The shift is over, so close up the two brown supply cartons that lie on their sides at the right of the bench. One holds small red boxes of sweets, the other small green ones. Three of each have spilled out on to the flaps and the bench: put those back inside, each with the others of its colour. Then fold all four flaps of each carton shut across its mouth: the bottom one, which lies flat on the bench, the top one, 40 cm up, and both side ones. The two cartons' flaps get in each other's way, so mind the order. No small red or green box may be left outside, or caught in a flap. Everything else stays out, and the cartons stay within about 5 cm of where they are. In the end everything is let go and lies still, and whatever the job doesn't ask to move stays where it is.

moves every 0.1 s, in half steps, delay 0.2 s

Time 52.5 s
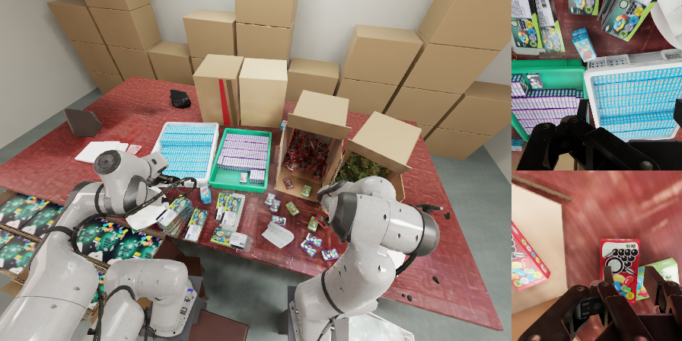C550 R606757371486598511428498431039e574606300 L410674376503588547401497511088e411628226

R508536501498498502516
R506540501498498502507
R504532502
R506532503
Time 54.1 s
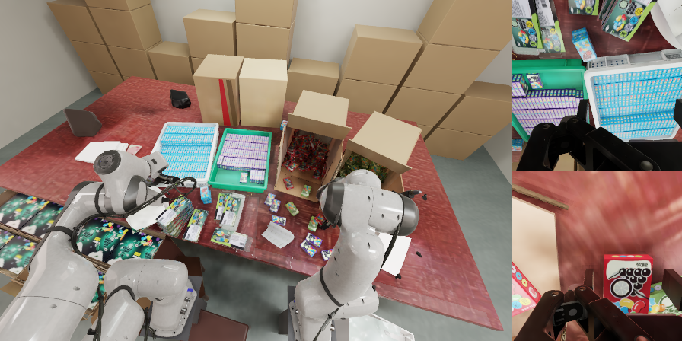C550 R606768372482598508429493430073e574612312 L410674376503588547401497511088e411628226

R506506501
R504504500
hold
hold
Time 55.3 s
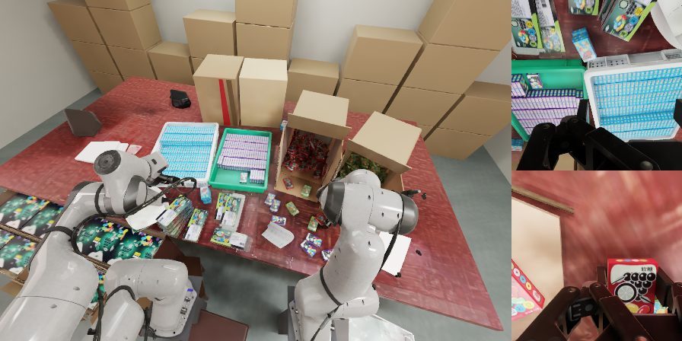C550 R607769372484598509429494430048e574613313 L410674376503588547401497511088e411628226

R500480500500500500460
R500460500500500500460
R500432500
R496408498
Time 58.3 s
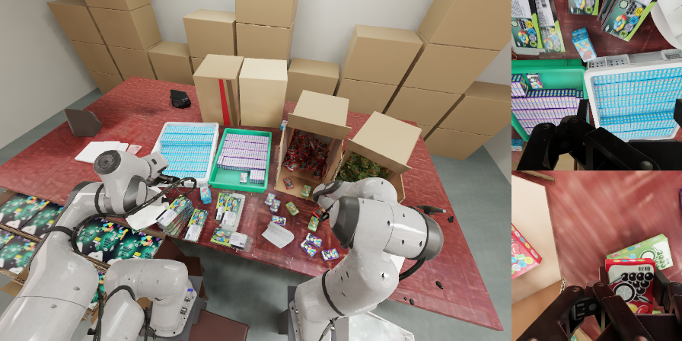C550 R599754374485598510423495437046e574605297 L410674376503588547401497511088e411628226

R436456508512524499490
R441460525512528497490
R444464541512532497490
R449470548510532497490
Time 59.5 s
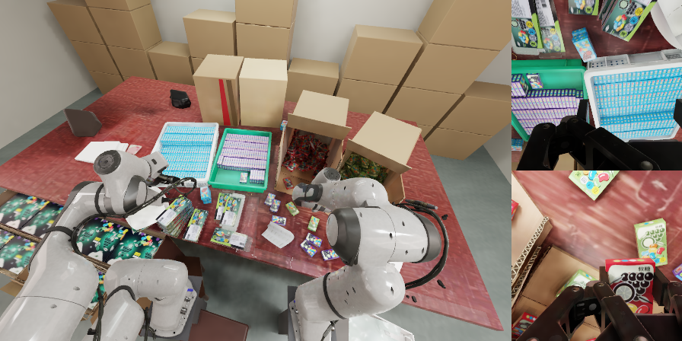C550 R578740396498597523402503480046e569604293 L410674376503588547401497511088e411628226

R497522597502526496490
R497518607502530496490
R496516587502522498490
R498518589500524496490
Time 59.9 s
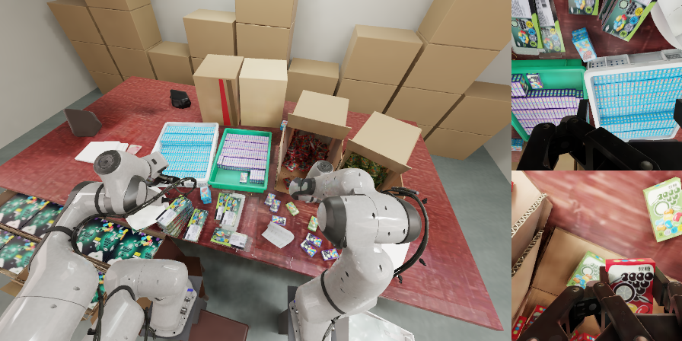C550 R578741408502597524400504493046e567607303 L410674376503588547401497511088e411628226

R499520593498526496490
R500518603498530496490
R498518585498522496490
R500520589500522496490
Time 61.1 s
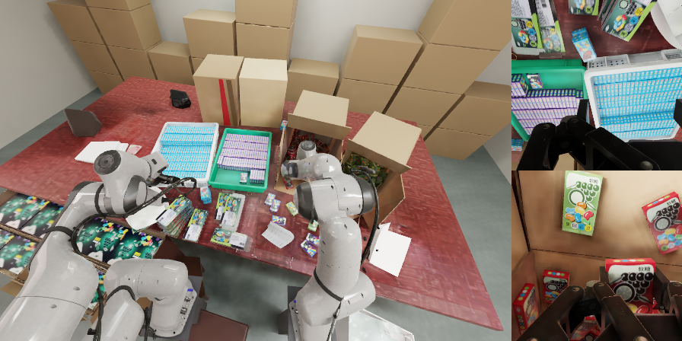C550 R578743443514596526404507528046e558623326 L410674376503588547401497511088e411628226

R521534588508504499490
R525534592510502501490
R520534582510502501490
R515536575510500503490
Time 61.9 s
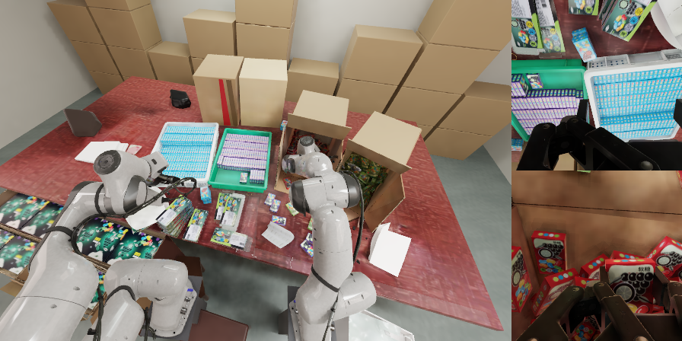C550 R584746463519593532406508533046e558636338 L410674376503588547401497511088e411628226

R499528540506498503490
R498530532505498505490
R497532529503498506490
R497534527
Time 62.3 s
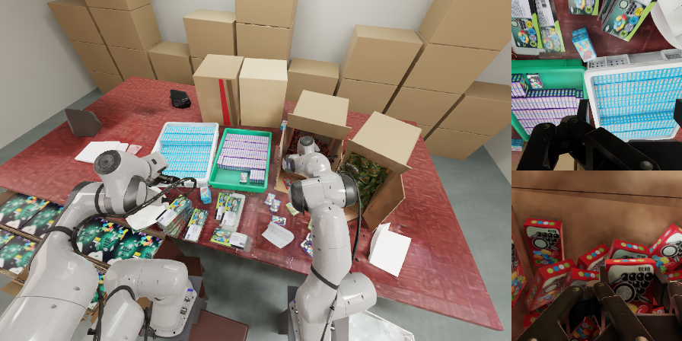C550 R586748468519592534406507533046e559640341 L410674376503588547401497511088e411628226

R497534525
R496530521
R494526515
R493522513500498504517
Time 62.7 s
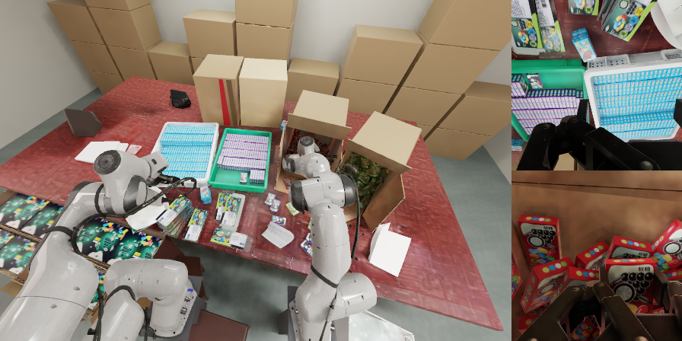C550 R586750470519592535406507533046e560642343 L410674376503588547401497511088e411628226

R491520511500498504517
R491518509500498504517
R493520507500498504511
R495518507
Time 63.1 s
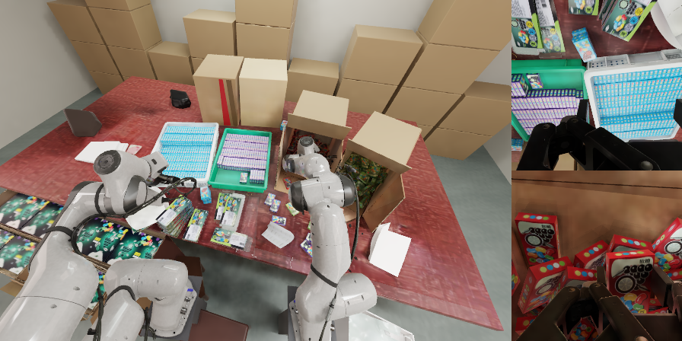C550 R586751471519592535406507533056e560643343 L410674376503588547401497511088e411628226

R497514506
R499506506
R500500504
hold
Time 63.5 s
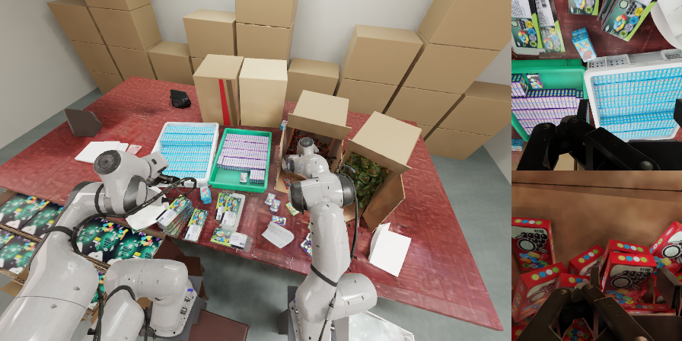C550 R586753471517592535406505533063e560645344 L410674376503588547401497511088e411628226

R500496500
R500496500
R502496500
R502496500
R502496498
R502496498
R502496498
R502496498
R502496498
R502496498
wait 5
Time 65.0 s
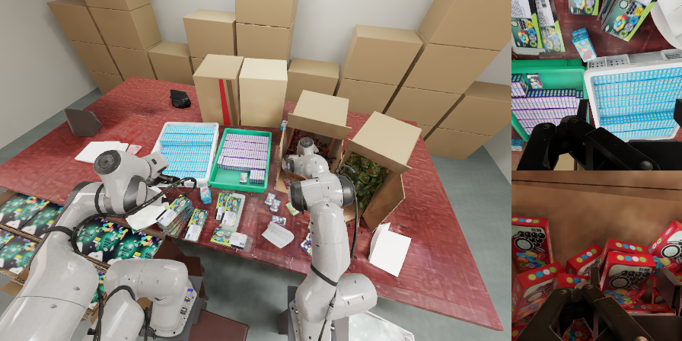C550 R585754472517592535406505533063e560645344 L410674376503588547401497511088e411628226

hold
R495478478
R489460459
R486462429494490501500
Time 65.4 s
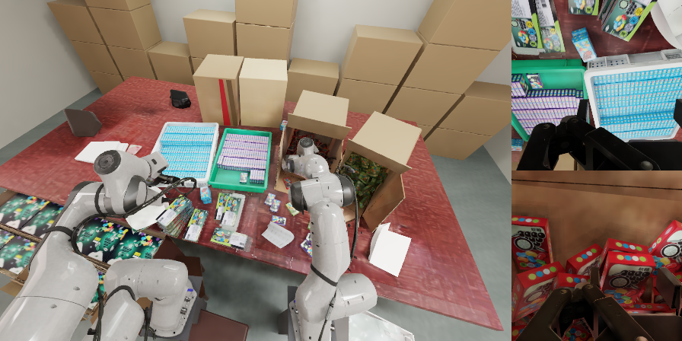C550 R585753472517592536406505533062e560644344 L410674376503588547401497511088e411628226

R478474400488480503500
R473488378484474504500
R476500398486480504500
R468510399482476504512
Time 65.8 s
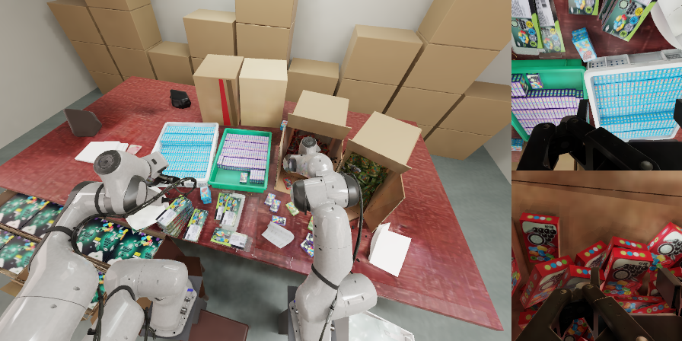C550 R585747466515592537404505527062e561638340 L410674376503588547401497511088e411628226

R460518400480470504512
R459520408481472506510
R452526415474470505500
R444530422468468504500
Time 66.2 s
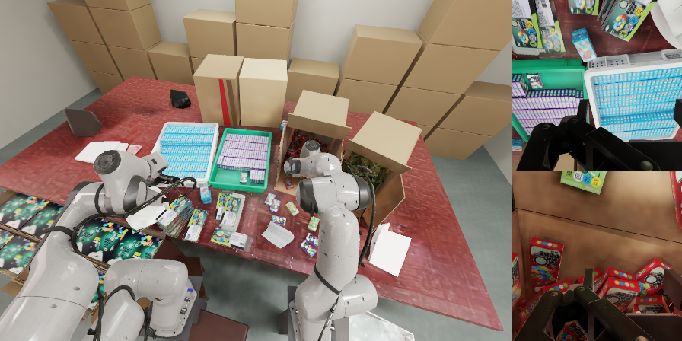C550 R582748454509594532401505514074e563629334 L410674376503588547401497511088e411628226

R436534433462466502500
R435534445464468502500
R443532458468472502500
R463524476476482501500
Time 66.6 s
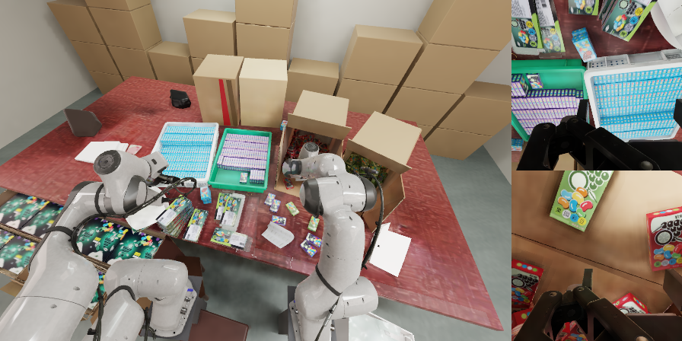C550 R574751444503598521400504497075e565627331 L410674376503588547401497511088e411628226

R474524483480486500500
R478526488480488498500
R478528488482490498500
R479528492482490498500
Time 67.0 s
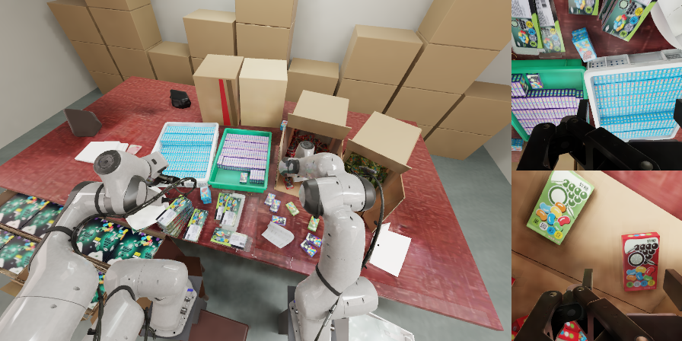C550 R568753440500599512401502486075e564627331 L410674376503588547401497511088e411628226

R481530494484492500500
R483528496484492500500
R485528496484494498500
R485528496484494498500
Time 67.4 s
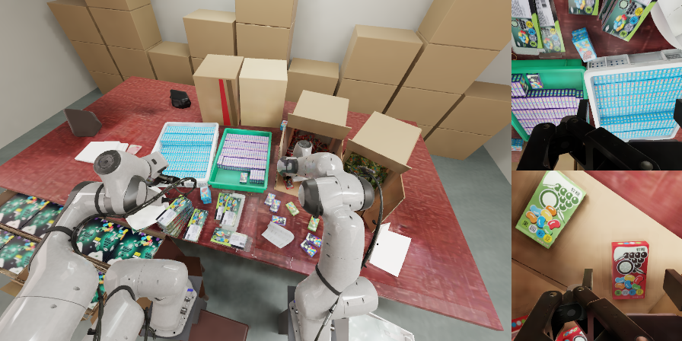C550 R565754438500600508402501480075e564627332 L410674376503588547401497511088e411628226

R490524497488496497500
R492522501490498499500
R496520500490500499500
R498518500492500499500
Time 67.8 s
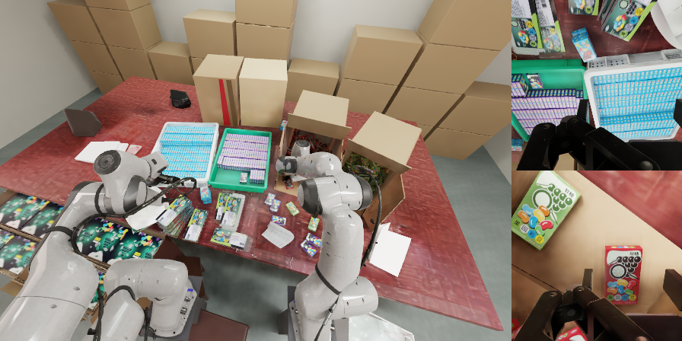C550 R563755437499600504403500476075e563629333 L410674376503588547401497511088e411628226

R498518500492502499500
R498518500492502499500
R498516502494502499500
R500512504
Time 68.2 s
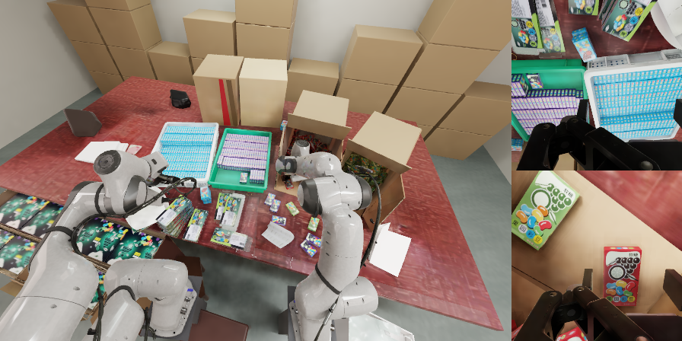C550 R563756437499600503403500476075e563629334 L410674376503588547401497511088e411628226

R500506504
hold
hold
R500496498
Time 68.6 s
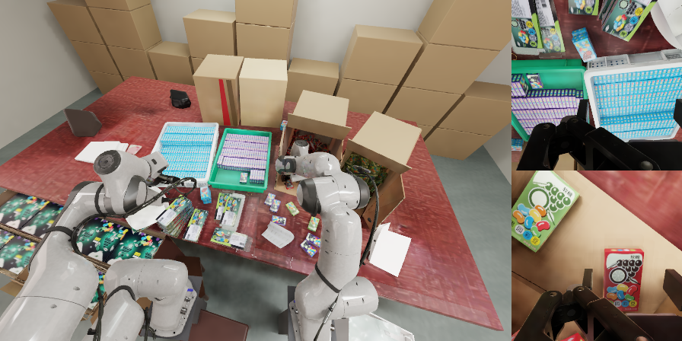C550 R563758437500600500403500476075e564631335 L410674376503588547401497511088e411628226

R500496496
R500498496
R500498496
R500498496
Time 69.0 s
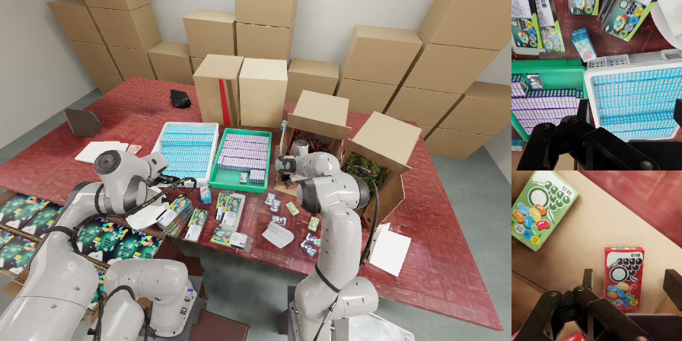C550 R563758438500600500403500477075e564631336 L410674376503588547401497511088e411628226

R500498496
R500498496
R500498496
R500524496
R498552496498498498500
R498564498
R498570504
R499556510
R500538516
R500520518
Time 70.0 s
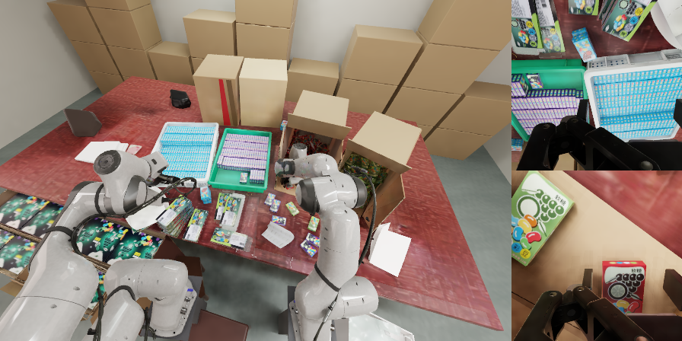C550 R562765435500600498403500476075e563634337 L410674376503588547401497511088e411628226

R500510520
R500506520506500501460
R500508518506500501460
R500508518504500500460
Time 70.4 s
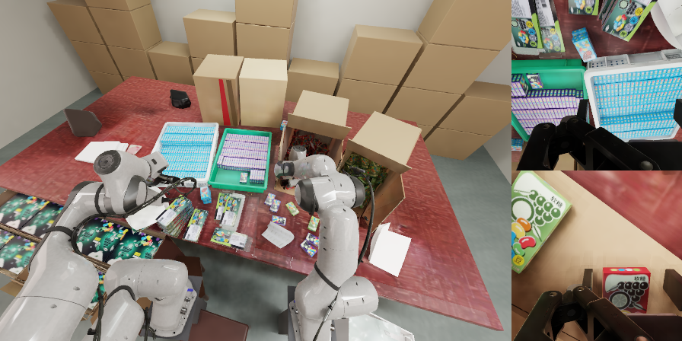C550 R562768435500600497403500476075e563635339 L410674376503588547401497511088e411628226

R500510514504500500460
R499508510502500500460
R499508508502500500460
R501460506500500500460
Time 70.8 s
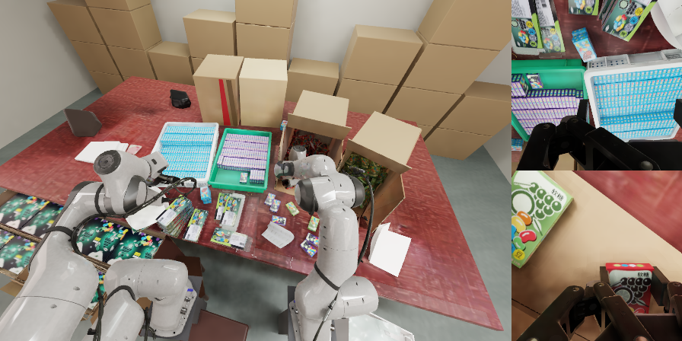C550 R562768436500600499403500476045e563636339 L410674376503588547401497511088e411628226

R500412504500500500460
R500414500
R501426488
R502450480
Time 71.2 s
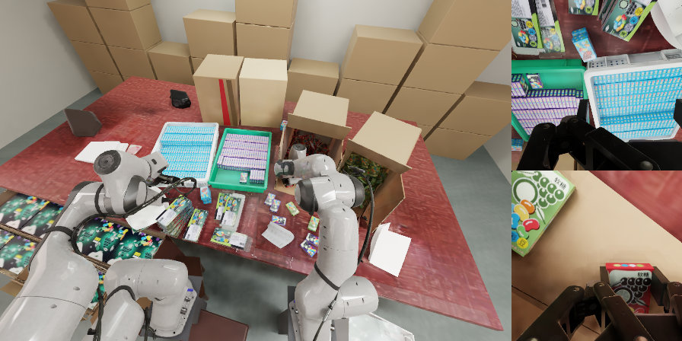C550 R562766439500600501403501476045e563636339 L410674376503588547401497511088e411628226

R503470475
R503484475
R504492481
R502496486
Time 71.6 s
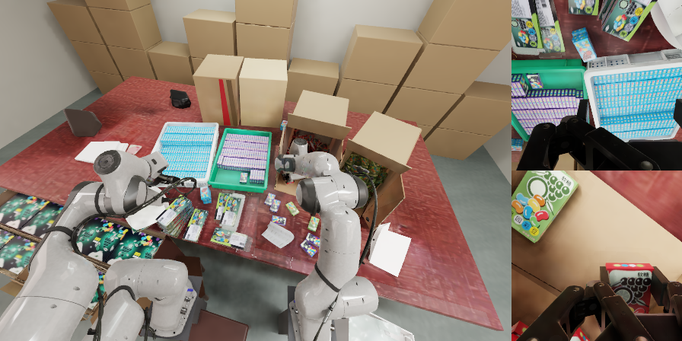C550 R562757439500600500403500476045e563632336 L410674376503588547401497511088e411628226

R503498492
hold
hold
R500500504
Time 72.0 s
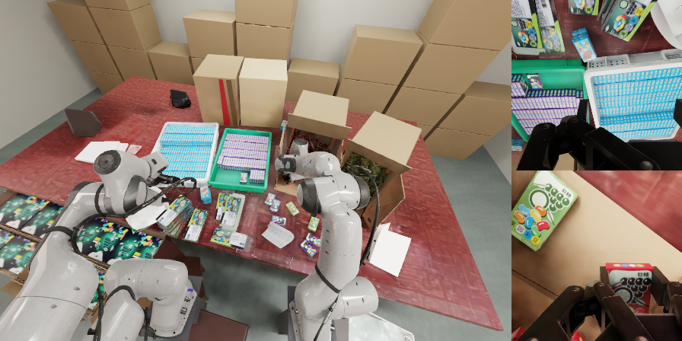C550 R562757437500600499403500476045e564631335 L410674376503588547401497511088e411628226

R498500504
R498500504
R498500504
R498500504
R498500504
R498500504
R498500504
R516486518512512499490
R534472532522524497490
R551462540528534497490
R557456536530538498490
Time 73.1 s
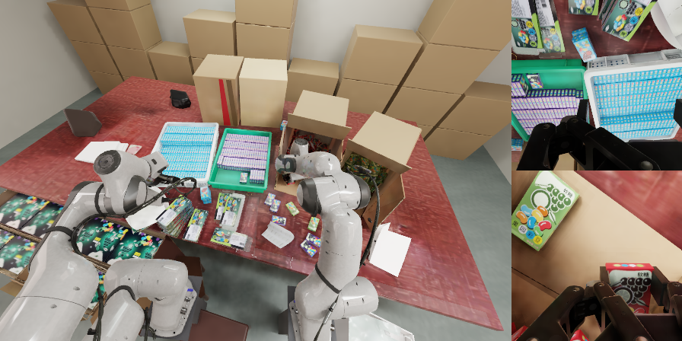C550 R563756438501600502402501479045e564630334 L410674376503588547401497511088e411628226

R556456534532540498490
R554456534532540498490
R549464542530540498490
R549472553530540498490
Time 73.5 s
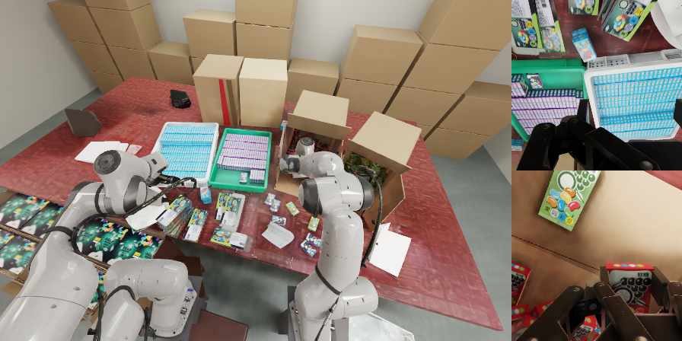C550 R571750445504599515400505495045e564628333 L410674376503588547401497511088e411628226

R542486568526538497490
R537502574522534497490
R530514579518528496490
R523522574514522496490
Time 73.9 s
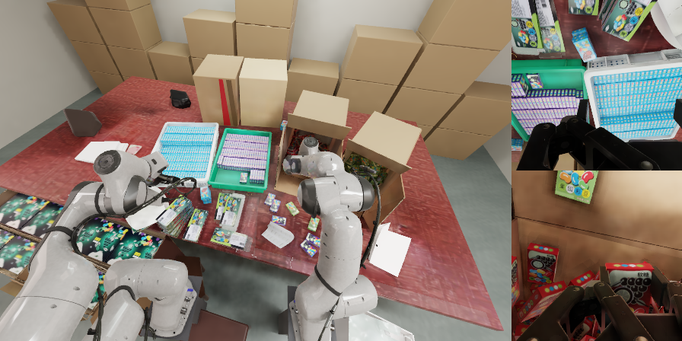C550 R579743452509595529402505517045e563627332 L410674376503588547401497511088e411628226

R520528570510516497490
R517530562508512497490
R517528558508510497490
R514526551508508497490
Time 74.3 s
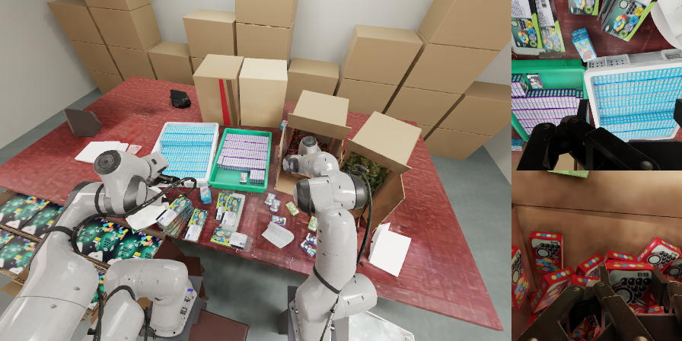C550 R583743461515593534405504531045e561632335 L410674376503588547401497511088e411628226

R511524545506508497490
R506522536504504498490
R506524532
R505526528
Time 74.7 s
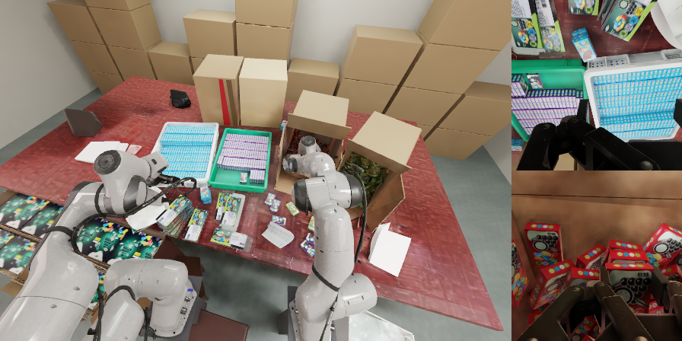C550 R584745466517592536406503535045e561636339 L410674376503588547401497511088e411628226

R507530527
R507530525
R507528521
R506524517
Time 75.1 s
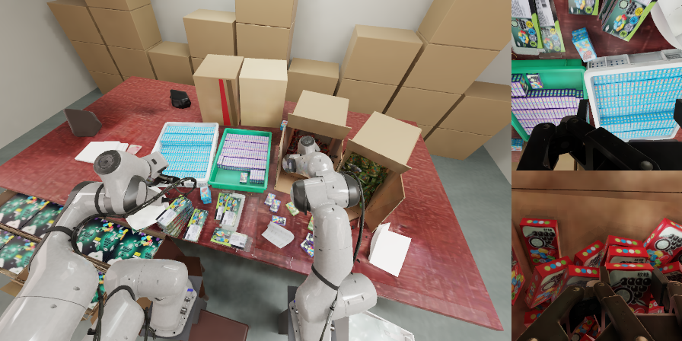C550 R584746468517591536407504535045e560638340 L410674376503588547401497511088e411628226

R506520515500502500517
R506516513500502500517
R506516513500500500517
R505516511500500500511
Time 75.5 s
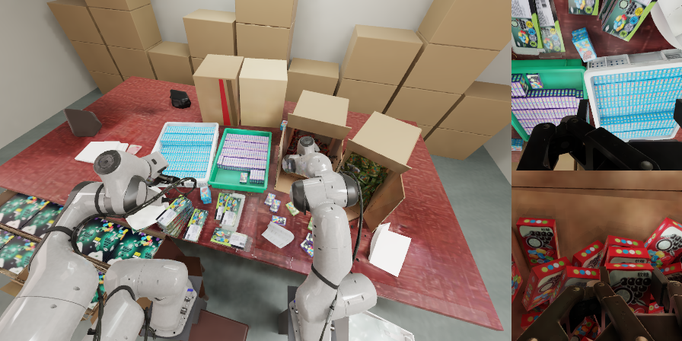C550 R585747469518591536407504536048e560639341 L410674376503588547401497511088e411628226

R505516509
R503514508
R503508506
hold
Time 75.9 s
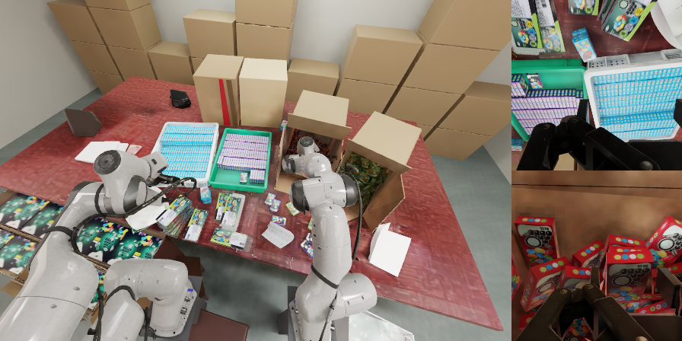C550 R585749470519591536407505536062e560641342 L410674376503588547401497511088e411628226

hold
R498496498
R498496496
R498498496
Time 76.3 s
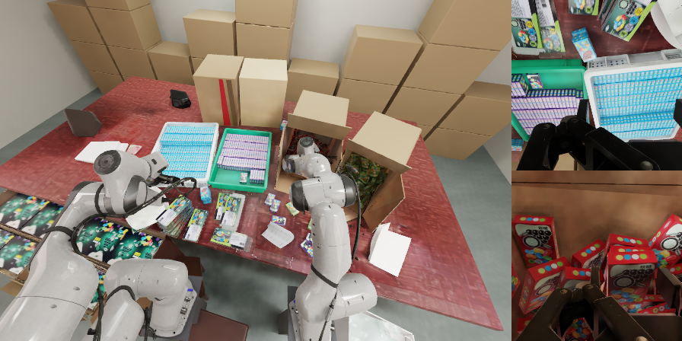C550 R586750471519591537407505536062e560642343 L410674376503588547401497511088e411628226

R498498496
R498498496
R498498496
R498498496
R498498496
R498498496
R500498496
R500498496
R500498496
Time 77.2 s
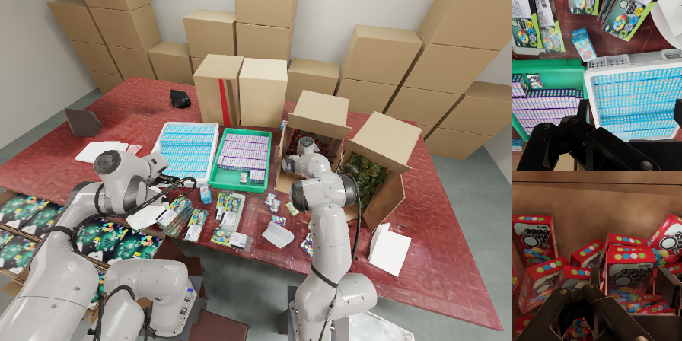C550 R585750471518591537407504536062e560642343 L410674376503588547401497511088e411628226

R500498496
R500498496
R499500494
R500500496
R500500496
R491482477
R483462458
R468462433498492502500
R456466417496482504500
R449476405495476505500
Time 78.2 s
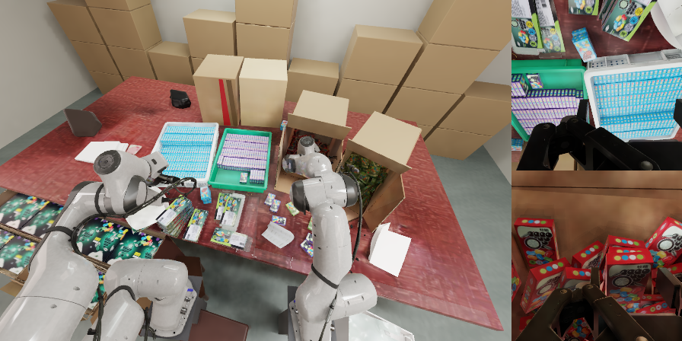C550 R584748469517592536407504536062e560639341 L410674376503588547401497511088e411628226

R461486424498480504500
R465490426498480504500
R465494424498478504500
R462496418499474506500
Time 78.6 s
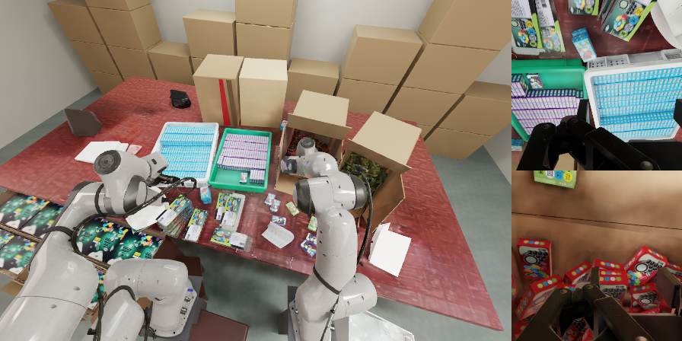C550 R577744457511594534403502526062e561630334 L410674376503588547401497511088e411628226

R472496435501480506500
R478494430501480506512
R483492425500478504512
R482492414500474504510
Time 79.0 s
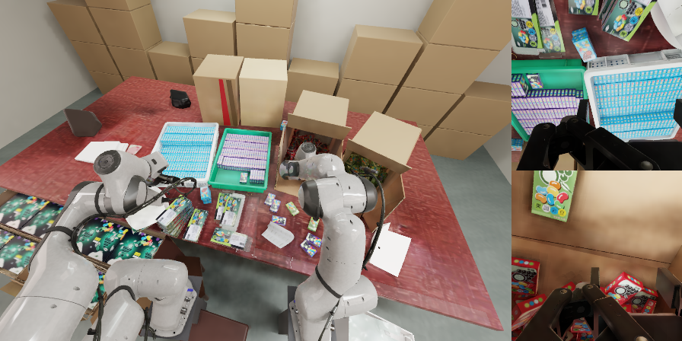C550 R571745446504595532401500514063e563623328 L410674376503588547401497511088e411628226

R490492433500480504500
R499490428502480502500
R509490422502478500500
R512492414504474498500
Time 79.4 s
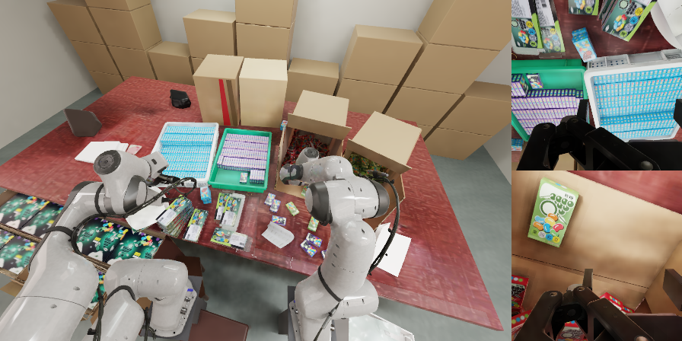C550 R567745436498596529400498502074e566618322 L410674376503588547401497511088e411628226

R514492432504480498500
R518490429504480498500
R519488425504478498500
R522488417504476498500
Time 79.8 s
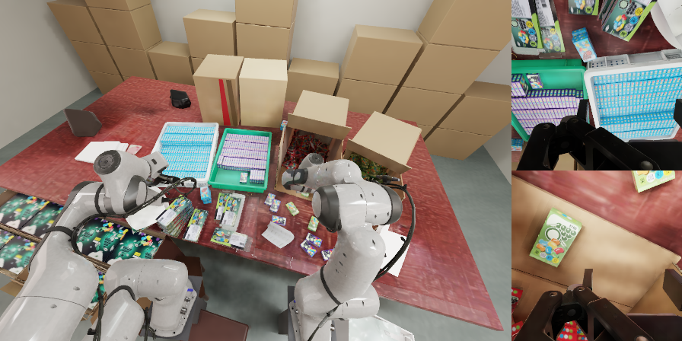C550 R567745423494596527401497488074e568613314 L410674376503588547401497511088e411628226

R523488437506482497500
R526486434506480497500
R528486432506478497500
R533488422504476496500
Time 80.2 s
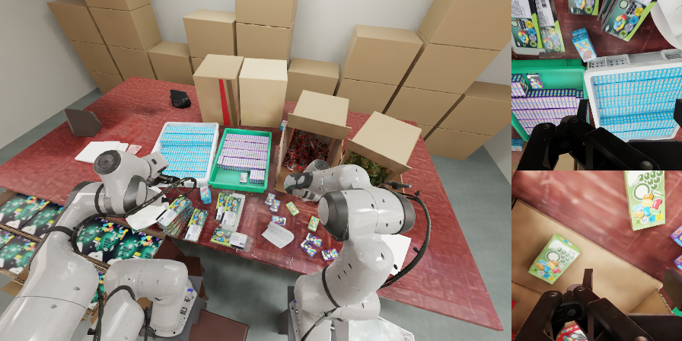C550 R568744411491597525403497475074e570609307 L410674376503588547401497511088e411628226

R529488440504482496500
R539486439503482494500
R545486438501480494500
R554488431501478492500
